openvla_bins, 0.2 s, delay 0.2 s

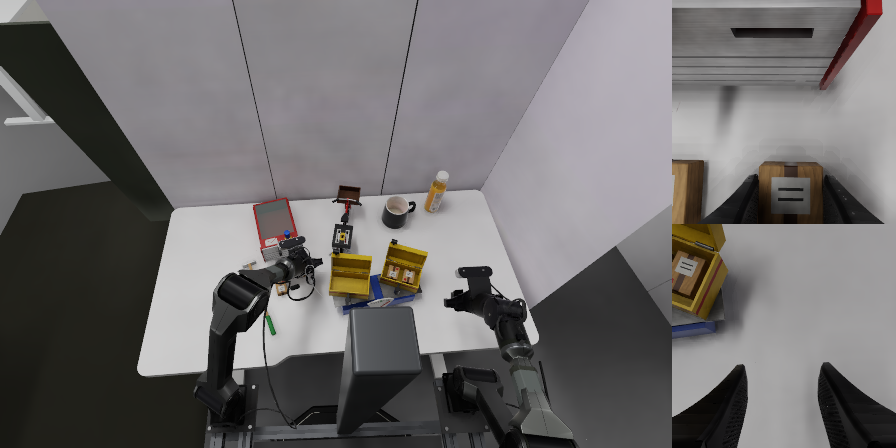R 343 195 943, -4 4 100, 100 -6 5, 40. L -121 147 1159, -11 18 98, 96 -23 15, 34. Camera 1072, 0 -55 -84

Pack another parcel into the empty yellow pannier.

128 128 128 128 128 128 102 128 121 114 128 128 129 77
